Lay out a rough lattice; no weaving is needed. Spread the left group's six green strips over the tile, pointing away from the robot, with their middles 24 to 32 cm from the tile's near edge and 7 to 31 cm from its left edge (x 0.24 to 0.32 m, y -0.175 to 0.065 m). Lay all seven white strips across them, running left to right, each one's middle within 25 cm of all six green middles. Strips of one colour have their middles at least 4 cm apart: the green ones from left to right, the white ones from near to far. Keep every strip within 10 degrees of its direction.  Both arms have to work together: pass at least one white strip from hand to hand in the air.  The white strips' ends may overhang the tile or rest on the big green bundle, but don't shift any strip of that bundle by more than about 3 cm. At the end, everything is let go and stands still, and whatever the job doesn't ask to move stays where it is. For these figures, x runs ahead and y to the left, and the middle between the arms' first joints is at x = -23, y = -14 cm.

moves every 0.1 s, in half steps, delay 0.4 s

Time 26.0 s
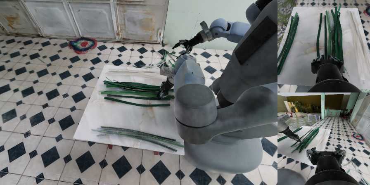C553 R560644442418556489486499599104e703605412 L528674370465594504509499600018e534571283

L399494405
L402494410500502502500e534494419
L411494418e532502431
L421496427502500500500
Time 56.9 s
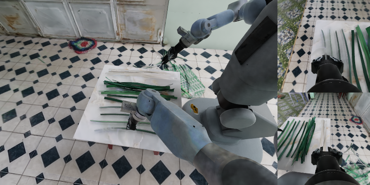C553 R540653428443582504507500600028e656592476 L483677321464593503507499600012e551573244

R487520481512504490500
R496522485512502492500
R501518496514502492500e397406535 Le498490500
R503518496516502493500e390402524 Le498488500
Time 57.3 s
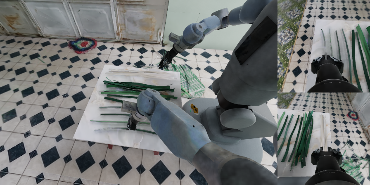C553 R536658423455588515513490599028e634601475 L483677321464593503507500600012e551573245

R500516498516500493500
R501516496513500494500
R500514498513502494500
R503518494516502493500e390420469
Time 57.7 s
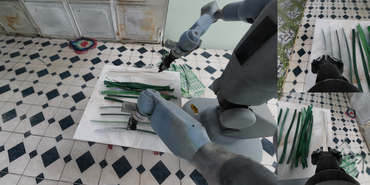C553 R536662420461590522515482597028e614592477 L484678320464593502507500600012e550572245

R501518496517500493500
R500516498515500495500
R500514500511502496500e437460463
R497506504506500499500e465474478
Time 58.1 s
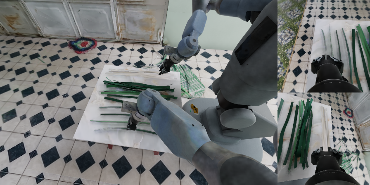C553 R538666418467589530515473595028e595578476 L484678321464593502507500600012e550572245

R495500505
hold
hold
hold
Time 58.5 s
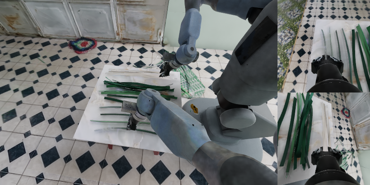C553 R538669416470588538514465593028e579568469 L484678321464593502507500600012e550572245

R510506502 L500488500
R518512501 L500476500
R520524503e486486489 L497452495500508502520
R513532508e478480486 L491434492500514502520
R502522511 L476430486499528506514
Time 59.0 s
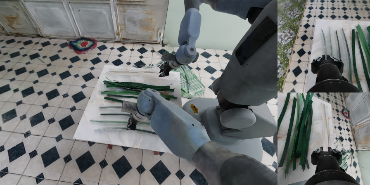C553 R538669417470587539514464592028e578567468 L484677321464593502507500600012e550571245

R501514508 L468436484497542508500
R500506502e478476484 L468444472495548507500
R502504500e471466479 L468448472495550507500
R500500502502500498473 L471458471493550507500e499376504
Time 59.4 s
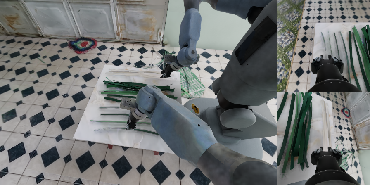C553 R541674418470587538514465592028e576565467 L483668320464593505516501599030e552567242

R500502502502500498473 L471462467491552507500e498382514
R500500500500500500483 L473472467488554508500
R502500500500500500484e477466480 L475480471490552508500
R502500500500500500484e470458473 L483488481493552505500
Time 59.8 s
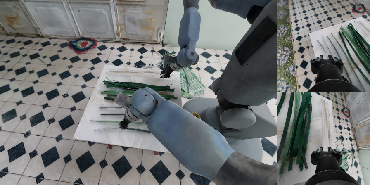C553 R541675418470587538515464592023e573561465 L478658318464591517550503587031e555556237

R500500500502498500484 L483490481493552505500e495456519
R500492502 L483492481493550507500e492458525
R500482500 L481494478492550509500
R500466500e487440483 L485496481493544507500
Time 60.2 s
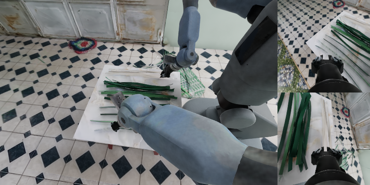C553 R541675418470587539515464592017e571558463 L474653314468591526580511559031e555541239

R498456500e485426479 L486496485493538505500
R494462501 L488496490495530503500
R497476504 L488498490497524504500
R501488504 L492500490498516502500
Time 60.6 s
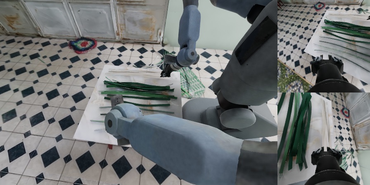C553 R541673418471587539514464592017e570555462 L471651312475591534595517525031e554535243

R499494504e482456473 L497502493498508502500
R499498504e481458470 L501504496e501510494
R495496507 L502504498e501510494
R499498508 L502504500
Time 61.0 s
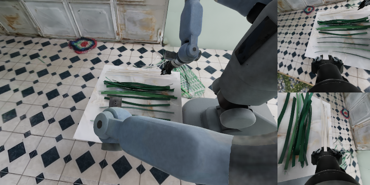C553 R541667418470587539514464592017e569547460 L469650310480591537598520503031e552533245

R499498506
hold
hold
hold
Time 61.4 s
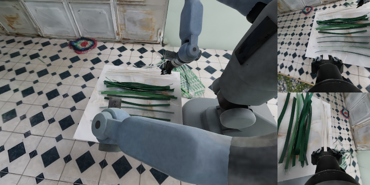C553 R541667418470587539514464592017e568544458 L469650310480591536598521501031e552534245

hold
hold
hold
R500488500
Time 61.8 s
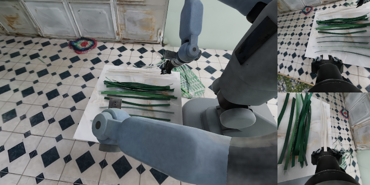C553 R541667419470587539515464592017e567542457 L469651310481591536598520501031e552534245

R500476500
R493458495500496500490
R486446489500492502490e511452496
R463462477501480504490e496456479
R451482469505470505490
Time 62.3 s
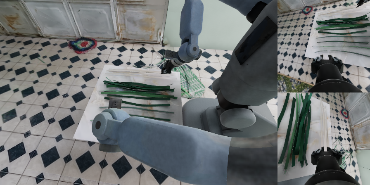C553 R541666419470587539514464592017e567541457 L469651310481591536598521501031e552534245

R439496463508462503490
R430498457507456505490
R426498457507454507490
R428500457507454505490
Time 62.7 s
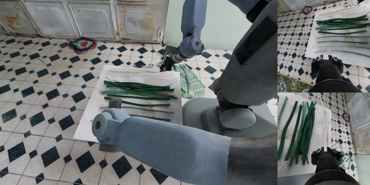C553 R536658415465586536505463593017e568533455 L469651310481591536598520501031e552534245

R426500457509454506490
R424498456509456506490
R426498457507456505490e492498486
R424496458507456507490e497500493
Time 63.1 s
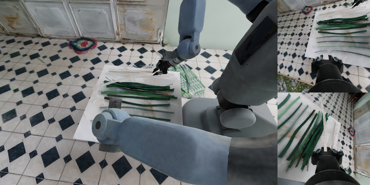C553 R523658406452584526476459588017e564531449 L469651310481591536598520501031e552534245

R428500461507456505490
R428502459507454505490
R423498462507456507490
R423498462509458508490
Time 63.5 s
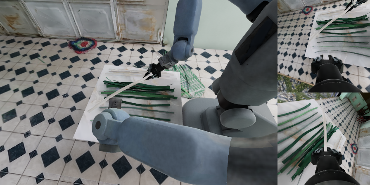C553 R508657395442580512450453573017e561529444 L469651310481591536598520501031e552534245

R427498465509460508490e492506488
R429496465507462505490e493512495
R442500472504468503490
R446496472503474505490
